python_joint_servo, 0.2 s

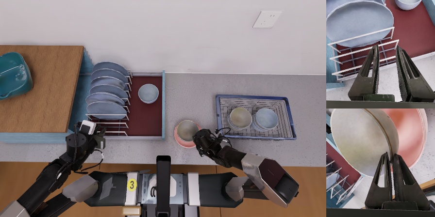R joints 44 84 -32 1 -11 100, 216 -157 115, 46 27 -85, -73 -42 -53, 4. L joints -31 53 -44 20 15 -6, 222 253 271, 80 -24 -55, -29 -96 0, 19. Camera 5 -1 1025, 38 0 -92, 1 -100 1
right.servo_j([0.760, 1.460, -0.550, 0.024, -0.189, 1.750])
right.gripper.move(0.004)
left.servo_j([-0.539, 0.927, -0.767, 0.341, 0.258, -0.106])
left.gripper.move(0.019)

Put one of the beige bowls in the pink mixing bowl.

right.servo_j([0.736, 1.545, -0.429, -0.168, -0.173, 1.738])
right.gripper.move(0.000)
left.gripper.move(0.020)
